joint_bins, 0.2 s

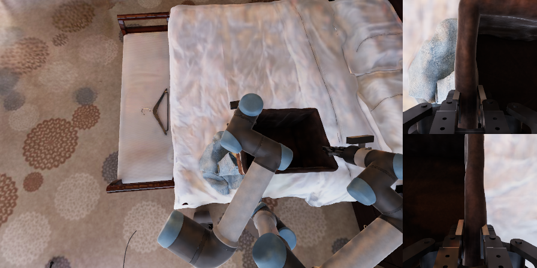R joints -233 -108 93 -86 -67 -52, 421 -389 480, 41 9 -91, 5 -100 -8, 14. L joints -213 -79 61 -76 -93 -36, 545 7 482, 4 -8 -100, 5 -100 8, 14. Camera 289 208 1286, 29 -2 -96, -7 -100 0

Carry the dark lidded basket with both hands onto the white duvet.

124 130 128 128 129 124 0 125 129 128 127 128 125 0
